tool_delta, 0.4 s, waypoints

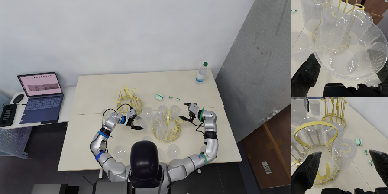R 206 908 493, -77 44 46, 42 -20 89, 81. L -56 956 433, 88 48 1, 14 -25 -96, 75. Camera 1128, -2 83 55, 100 3 0

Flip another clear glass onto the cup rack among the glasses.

R530465495505516443501 L548535493479512480483
